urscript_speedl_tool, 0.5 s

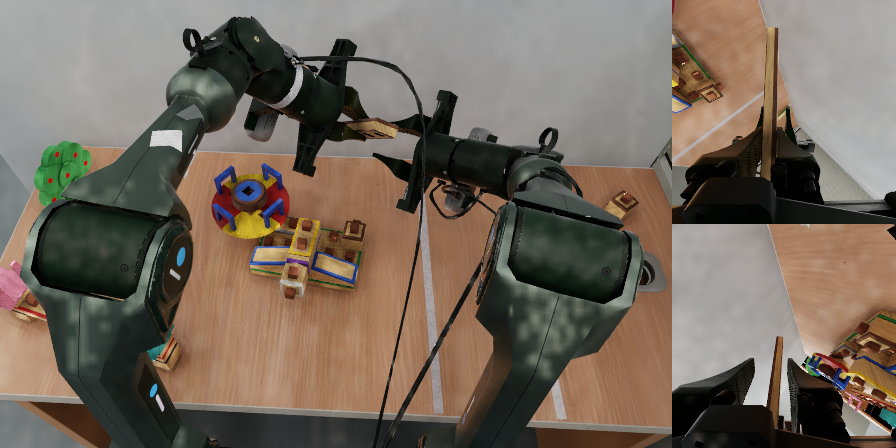R 75 557 542, -67 38 63, -34 60 -72, 38. L 28 497 512, 60 74 30, 32 -57 76, 15. Camera 712, 0 81 58, 100 0 0

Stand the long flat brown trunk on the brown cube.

speedl(in_tool([-0.001, 0.003, 0.017, -0.02, -0.02, -0.01]), a=5) # right
rq_move(158) # right
speedl(in_tool([0.000, -0.004, 0.016, -0.02, -0.02, 0.01]), a=5) # left
rq_move(255) # left
